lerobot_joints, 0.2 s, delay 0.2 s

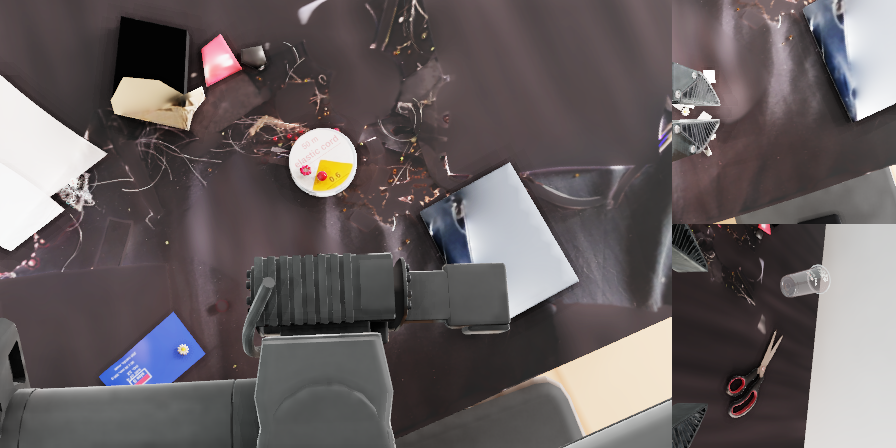R joints 26 -13 -31 -155 -4 72 43, 369 -318 216, 76 25 -59, 30 -95 -2, 108. L joints -50 24 -104 -123 -58 89 -95, 242 31 45, 1 -1 -100, -96 26 -1, 15. Camera 162 52 850, 20 -6 -98, -30 -95 0
{"right_j1.pos": 26.1, "right_j2.pos": -12.7, "right_j3.pos": -30.6, "right_j4.pos": -155.4, "right_j5.pos": -3.8, "right_j6.pos": 71.7, "right_j7.pos": 42.8, "right_grip.pos": 100, "left_j1.pos": -49.5, "left_j2.pos": 23.9, "left_j3.pos": -104.0, "left_j4.pos": -123.4, "left_j5.pos": -58.2, "left_j6.pos": 89.3, "left_j7.pos": -95.3, "left_grip.pos": 13}

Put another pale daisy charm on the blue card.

{"right_j1.pos": 26.1, "right_j2.pos": -12.7, "right_j3.pos": -30.6, "right_j4.pos": -155.4, "right_j5.pos": -3.8, "right_j6.pos": 71.7, "right_j7.pos": 42.8, "right_grip.pos": 100, "left_j1.pos": -46.7, "left_j2.pos": 24.2, "left_j3.pos": -104.5, "left_j4.pos": -122.8, "left_j5.pos": -64.3, "left_j6.pos": 89.4, "left_j7.pos": -98.8, "left_grip.pos": 15}
